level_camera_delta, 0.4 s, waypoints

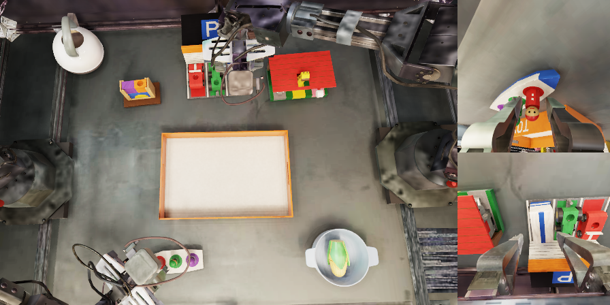R 13 648 353, 2 100 2, -100 2 -7, 52. L -172 688 -98, 37 86 35, -73 4 68, 31. Camera 725, -2 98 22, 100 2 0

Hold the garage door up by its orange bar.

R498474494506522499461 L500500500500500500501
